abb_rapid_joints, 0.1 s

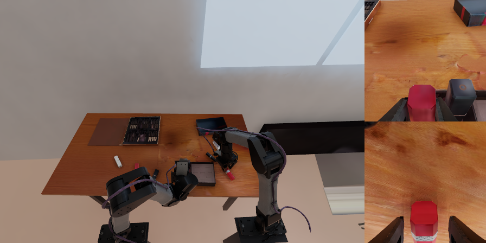R joints 19 120 78 -68 2 -5, 279 -219 24, -31 -14 -94, 41 -91 0, 36. L joints -64 106 35 34 -54 -31, 283 38 78, 93 -7 -35, -8 -100 1, 21. Camera -116 54 884, 66 -3 -75, -5 -100 0
T_ROB_R: MoveAbsJ [19.3,119.7,78.4,-68.2,1.8,-4.7], vmax, fine, tool0;
T_ROB_R: g_MoveTo 35.9;
T_ROB_L: MoveAbsJ [-64.1,106.0,35.1,34.4,-54.0,-31.3], vmax, fine, tool0;
T_ROB_L: g_MoveTo 21.3;

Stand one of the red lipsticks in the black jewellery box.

T_ROB_R: MoveAbsJ [19.4,120.4,78.0,-67.5,1.8,-4.6], vmax, fine, tool0;
T_ROB_R: g_MoveTo 36.1;
T_ROB_L: MoveAbsJ [-62.4,109.0,35.6,39.1,-52.1,-29.1], vmax, fine, tool0;
T_ROB_L: g_MoveTo 0.0;
